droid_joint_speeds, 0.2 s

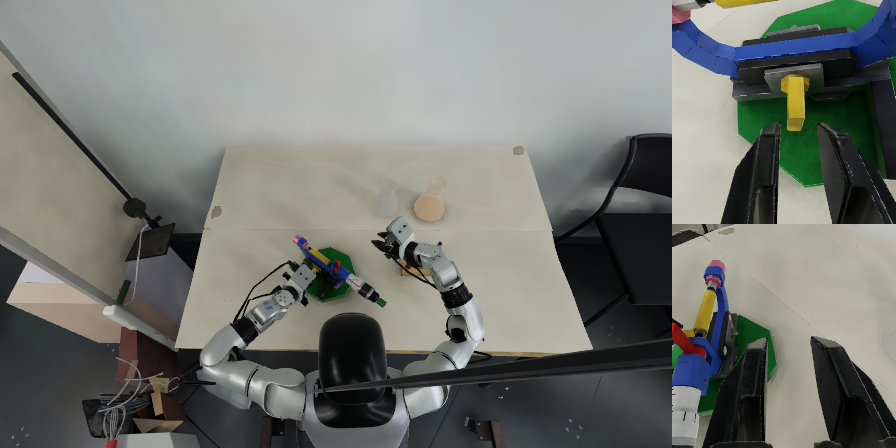R joints -63 -57 18 2 57 57 31, 387 -86 202, 59 69 -41, 74 -67 -5, 24. L joints -48 72 -48 -23 -69 37 16, 339 118 64, 67 -39 -63, -64 -74 -22, 20. Camera -96 17 1053, 53 1 -85, -3 -100 -3

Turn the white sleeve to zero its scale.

[0.00, 0.00, 0.00, 0.00, 0.00, 0.00, 0.00, 0.71, -0.08, -0.27, -0.05, 0.33, 0.12, 0.01, -0.15, 0.75]
